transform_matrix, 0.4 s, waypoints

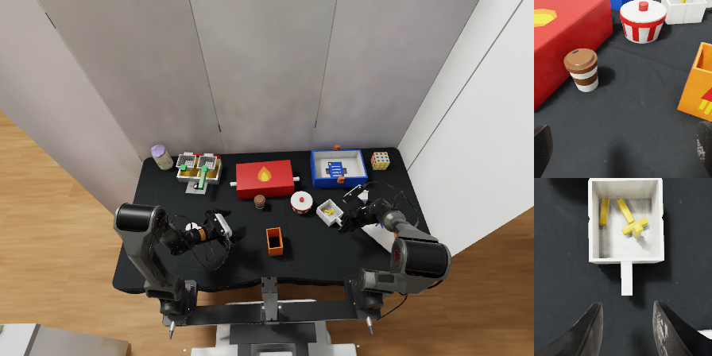R 236 -286 86, 31 22 -93, 58 -82 0, 32. L 232 123 98, 47 -74 -48, -85 -52 -2, 98. Camera -199 -4 1042, 55 1 -83, -3 -100 -3
right matrix: 0.758 0.577 0.306 0.236 0.534 -0.817 0.216 -0.286 0.375 0.000 -0.927 0.086; gripper: 0.032
left matrix: 0.234 -0.852 0.469 0.232 -0.422 -0.524 -0.740 0.123 0.876 -0.025 -0.482 0.098; gripper: 0.098

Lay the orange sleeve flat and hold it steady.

right matrix: 0.758 0.576 0.306 0.236 0.535 -0.817 0.215 -0.286 0.374 0.001 -0.927 0.086; gripper: 0.031
left matrix: 0.053 -0.995 0.086 0.178 -0.488 -0.101 -0.867 0.041 0.871 0.004 -0.491 0.073; gripper: 0.099
